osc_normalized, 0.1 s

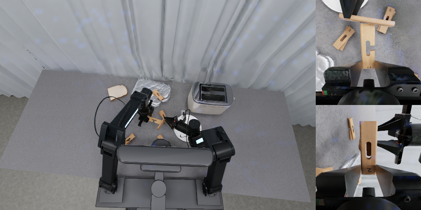R 366 -28 148, 49 84 -23, 12 19 97, 27. L 375 75 137, -10 -20 -97, -92 38 2, 27. Camera 73 25 1054, 39 0 -92, 3 -100 1

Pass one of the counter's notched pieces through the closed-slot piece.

[0.000, 0.000, 0.000, 0.000, 0.000, 0.000, 0.63, 0.011, -0.016, 0.000, -0.003, -0.007, -0.032, 0.63]
